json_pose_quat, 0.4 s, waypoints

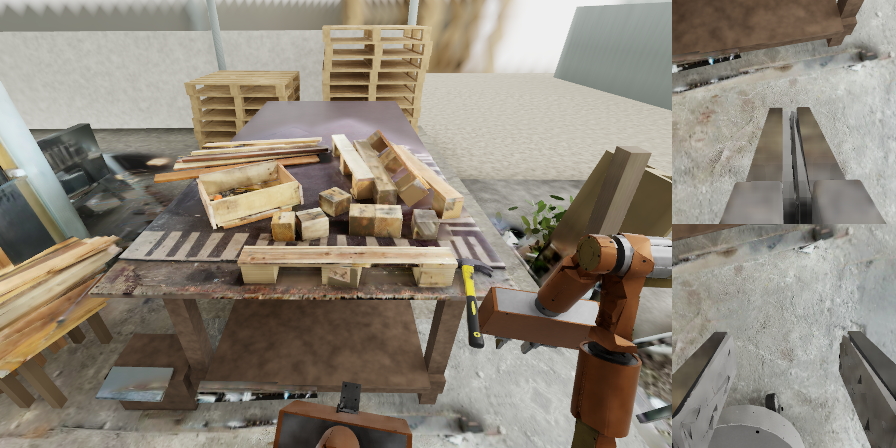R 625 -326 133, 26 -5 -96, -21 -98 -1, 36. L 504 -21 120, 58 -11 -80, -17 -98 1, 0. Base. Camera 247 -1 645, 84 0 -54, 0 -100 0
{"right": {"position": [0.625, -0.326, 0.133], "rotation": [0.011, 0.985, -0.108, 0.134], "gripper": 0.036}, "left": {"position": [0.504, -0.021, 0.120], "rotation": [0.031, 0.946, -0.082, 0.311], "gripper": 0.000}, "base": [0.000, 0.000, 0.000]}

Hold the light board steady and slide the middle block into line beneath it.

{"right": {"position": [0.625, -0.326, 0.134], "rotation": [0.010, 0.985, -0.100, 0.138]}, "left": {"position": [0.504, -0.022, 0.120], "rotation": [0.033, 0.945, -0.084, 0.313]}, "base": [0.019, 0.006, -0.004]}
